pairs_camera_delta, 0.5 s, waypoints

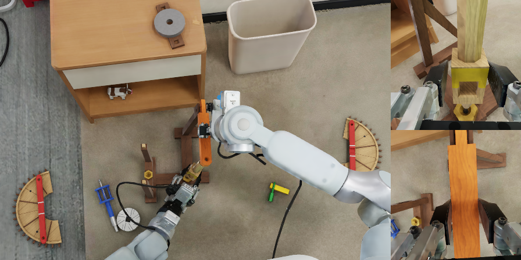R 29 10 1275, -26 7 96, 97 3 26, 30. L -3 126 1372, 40 -67 62, 84 55 5, 41. Camera 1443, 0 -34 -94

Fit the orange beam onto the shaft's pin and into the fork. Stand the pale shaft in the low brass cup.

R: position x=+1 y=+0 z=+0 rotation rx=+0.0 ry=+0.0 rz=+0.1 grip=-30 | L: position x=+2 y=-1 z=-2 rotation rx=+0.3 ry=+0.3 rz=+0.0 grip=-2
